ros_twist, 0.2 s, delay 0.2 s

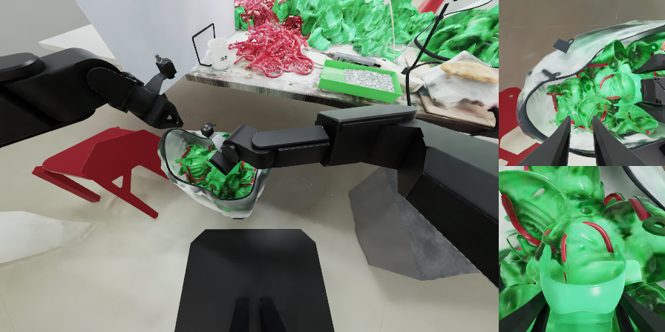R 479 107 -117, 25 38 -89, 82 -57 -1, 60. L 523 223 18, 37 -27 -89, -60 -80 0, 21. Base. Camera 222 24 290, 51 -1 -86, 0 -100 1

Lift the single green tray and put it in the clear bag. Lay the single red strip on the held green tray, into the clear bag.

right_twist: {linear: {x: 0.000, y: 0.000, z: 0.000}, angular: {x: 0.00, y: 0.00, z: 0.00}}
right_gripper: {position: 0.083}
left_twist: {linear: {x: 0.000, y: 0.000, z: 0.000}, angular: {x: 0.00, y: 0.00, z: 0.00}}
left_gripper: {position: 0.023}
cmd_vel: {linear: {x: 0.000, y: 0.000}, angular: {z: 0.00}}
